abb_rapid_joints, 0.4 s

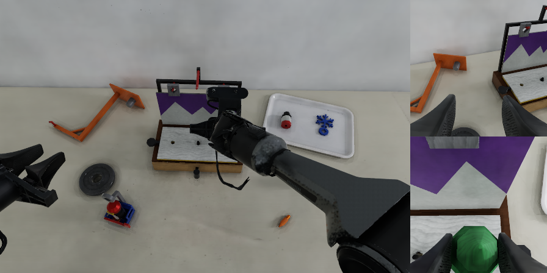R joints 36 121 -89 -42 35 67, 478 -57 122, 64 -2 -77, -2 -100 1, 39. L joints 19 64 -22 73 -38 -54, 316 275 235, 89 -31 -34, -32 -95 0, 42. Camera 91 -20 628, 58 2 -81, 4 -100 0
T_ROB_R: MoveAbsJ [36.4,120.7,-88.9,-41.9,35.3,67.0], vmax, fine, tool0;
T_ROB_R: g_MoveTo 38.8;
T_ROB_L: MoveAbsJ [19.2,63.7,-22.3,73.2,-38.1,-54.2], vmax, fine, tool0;
T_ROB_L: g_MoveTo 42.3;

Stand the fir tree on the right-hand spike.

T_ROB_R: MoveAbsJ [36.3,120.6,-88.0,-41.7,34.2,66.7], vmax, fine, tool0;
T_ROB_R: g_MoveTo 33.1;
T_ROB_L: g_MoveTo 43.7;
